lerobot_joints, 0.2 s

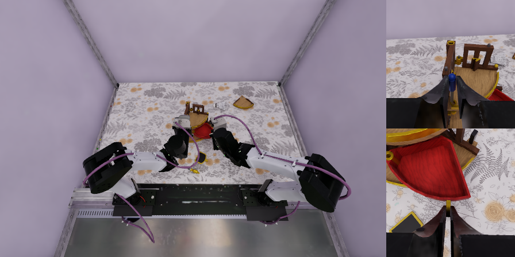R joints 49 76 36 4 24 16, 272 -80 99, 79 29 -54, 35 -94 1, 6. L joints -57 90 33 65 -53 6, 322 61 201, 99 -7 8, -7 -100 0, 10. Camera -121 10 858, 51 2 -86, 1 -100 -2
{"right_j1.pos": 49.3, "right_j2.pos": 75.6, "right_j3.pos": 35.6, "right_j4.pos": 3.5, "right_j5.pos": 24.1, "right_j6.pos": 16.4, "right_grip.pos": 7, "left_j1.pos": -57.4, "left_j2.pos": 90.0, "left_j3.pos": 32.9, "left_j4.pos": 64.8, "left_j5.pos": -52.7, "left_j6.pos": 6.3, "left_grip.pos": 13}

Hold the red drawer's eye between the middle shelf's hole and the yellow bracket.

{"right_j1.pos": 50.6, "right_j2.pos": 78.1, "right_j3.pos": 39.0, "right_j4.pos": 3.8, "right_j5.pos": 26.5, "right_j6.pos": 17.7, "right_grip.pos": 0, "left_j1.pos": -57.3, "left_j2.pos": 89.9, "left_j3.pos": 32.8, "left_j4.pos": 65.2, "left_j5.pos": -52.1, "left_j6.pos": 6.2, "left_grip.pos": 0}
